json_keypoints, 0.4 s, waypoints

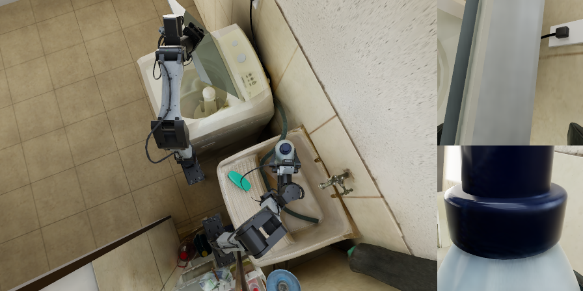R 395 60 328, 43 90 -1, 88 -41 25, 75. L 211 583 473, 55 55 -63, 68 14 72, 76. Camera 80 9 1233, 8 19 -98, 93 -37 0
{"right": {"points": [344.0, -48.3, 328.5, 353.7, 79.7, 315.7, 436.9, 40.6, 339.7]}, "left": {"points": [144.5, 517.6, 548.6, 243.5, 589.9, 507.8, 178.4, 577.0, 439.0]}}

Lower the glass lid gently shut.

{"right": {"points": [343.3, -47.9, 329.0, 369.4, 72.7, 320.9, 421.7, 47.5, 336.2]}, "left": {"points": [99.6, 506.0, 540.3, 208.8, 563.4, 507.4, 153.7, 562.6, 439.4]}}
